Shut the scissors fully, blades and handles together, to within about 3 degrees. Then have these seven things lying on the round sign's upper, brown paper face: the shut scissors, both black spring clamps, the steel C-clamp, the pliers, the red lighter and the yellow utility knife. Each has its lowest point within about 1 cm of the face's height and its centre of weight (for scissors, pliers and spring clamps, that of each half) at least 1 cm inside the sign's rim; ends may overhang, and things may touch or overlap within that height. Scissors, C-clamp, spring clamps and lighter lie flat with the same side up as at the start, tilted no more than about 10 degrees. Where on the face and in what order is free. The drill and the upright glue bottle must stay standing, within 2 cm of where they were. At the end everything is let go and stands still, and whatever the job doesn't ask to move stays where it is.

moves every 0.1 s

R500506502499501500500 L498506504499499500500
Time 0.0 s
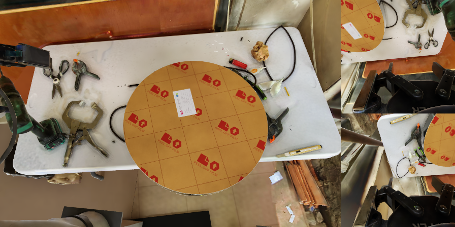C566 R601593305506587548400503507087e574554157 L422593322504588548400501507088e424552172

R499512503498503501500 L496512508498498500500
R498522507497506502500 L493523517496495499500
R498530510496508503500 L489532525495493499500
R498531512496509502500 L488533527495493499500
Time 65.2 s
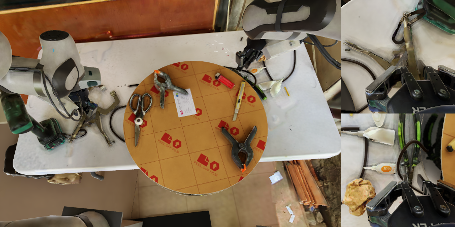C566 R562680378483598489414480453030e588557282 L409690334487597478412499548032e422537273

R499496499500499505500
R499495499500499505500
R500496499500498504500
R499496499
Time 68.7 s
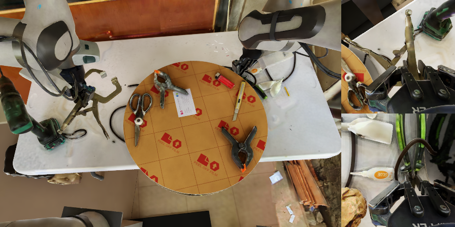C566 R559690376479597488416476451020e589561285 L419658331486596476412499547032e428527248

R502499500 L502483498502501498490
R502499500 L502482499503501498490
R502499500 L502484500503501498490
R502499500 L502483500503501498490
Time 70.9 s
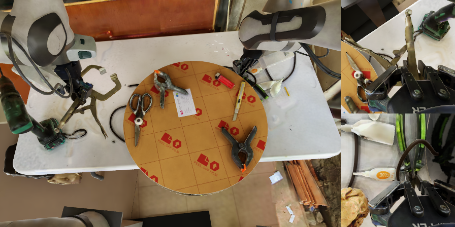C566 R560690376480597489416477451020e589561285 L421651330488597478413500549032e428526241

R491489503506491506490 L539491488500508501490
R489488503506492507490 L538490487500508501490
R485487504506494507490 L541491483500508501490
R482486506507495506490 L541492480500508501490
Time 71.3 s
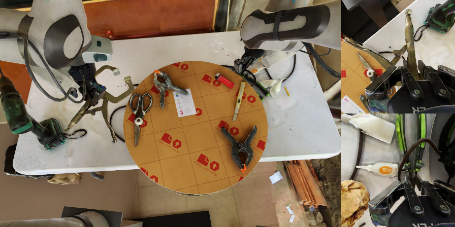C566 R560689378479597492419478445020e590560284 L431650328486597479417500556032e430526238

R479486508507496506490 L541494479500508501490
R478487510506497506490 L543497478500508502490
R477487511505497506490 L545499478500508502490
R478488512505498506490 L544501479500507502490
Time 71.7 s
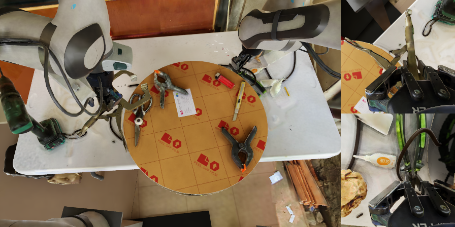C566 R558687381477597496421479443020e590560284 L443649323485597481423500564032e431526234

R477487517505500506490 L545503480500507502490
R476487520504501507490 L545504481500508502490
R476488523504502507490 L545504482500508501490
R474489525503503507490 L546505482501507501490
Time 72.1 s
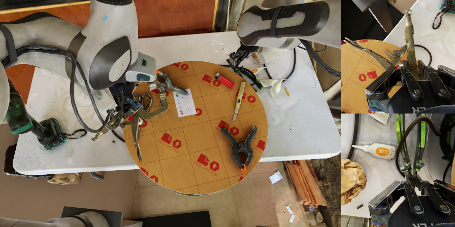C566 R555684384476597500421480442020e590560284 L456651318482597482430501571032e433526233

R472491528503504507490 L546507483501507501490
R471492530503505507490 L546508484501507501490
R470493533503506507490 L547511484501507501490
R469493534502506507490 L548513485500507501490
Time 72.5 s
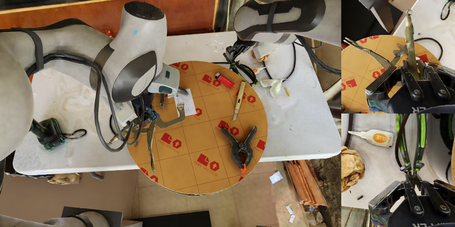C566 R552682390474596503419480444020e588561285 L469652313480597484437500577032e434526232

R470492534502506507490 L548515486500507501490
R471487534502505506490 L547521487499507500490
R472481533501504506490 L547526489499507500490
R475481528500503505490 L540524492499505500490
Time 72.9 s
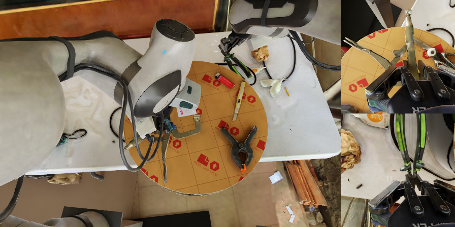C566 R547679397472596507418480447020e586565287 L480656307479597487444499583032e436526234

R478472524498502504490 L530531496499503501490
R480466520497501503490 L521536500
R483473516497500503490 L514530503
R486473509495500501490 L510524503
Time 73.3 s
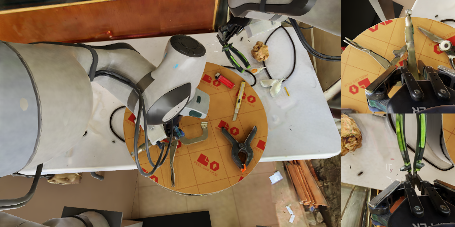C566 R544669403471596506418479447020e584565288 L486665305479597486446501584032e439527242

R489475502493501499490 L508517503
R491476499492501498490 L507512504
R492477499493501498490 L507509504
R492480499494501498490 L506508504
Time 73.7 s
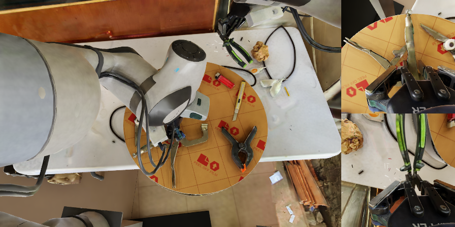C566 R543662402474596499417477449020e582565288 L487668305479597485446501584032e440528246

R493485500495500499490 L506507504
R493488500496500499490 L506507504
R494490500496500499490 L506507503
R493491500497500499490 L506507503
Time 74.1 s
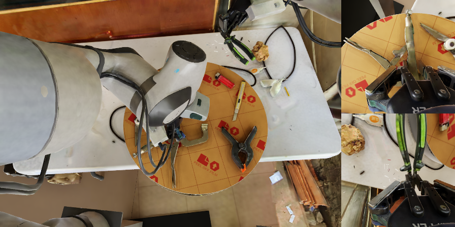C566 R544658401475597496416477450020e581566288 L487668305479597485446501584032e440528246

R493490500497500499490 L506508503
R492490500496500499490 L506508503
R492492500497500499490 L506508503
R492495502 L505507503
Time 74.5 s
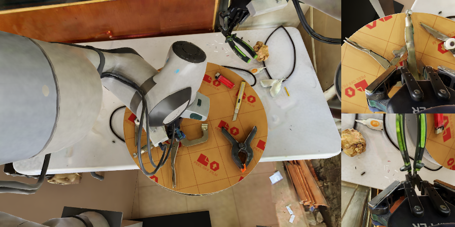C566 R544655400478597493416477451020e580566288 L487668306479597486446501584032e440528246

R492498503 L505507503
R492500503 L505507502
R492500502 L505507502
R492500502 L506507501
